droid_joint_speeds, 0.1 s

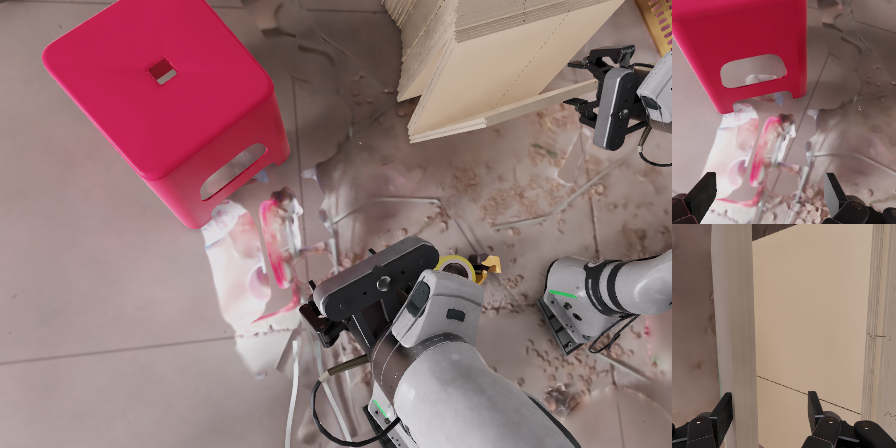R joints 52 -57 -49 -161 -75 132 -30, 447 -248 314, 57 -7 -82, 81 -10 58, 64. L joints 8 -63 4 -162 -2 127 12, 350 319 402, 48 0 -88, -1 -100 0, 89. Camera 403 399 921, 1 -19 -98, -45 -88 17

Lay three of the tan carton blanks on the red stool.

[0.01, 0.00, -0.01, 0.01, 0.00, -0.01, 0.00, 0.28, 0.00, 0.00, 0.00, 0.00, 0.00, 0.00, 0.00, 0.01]
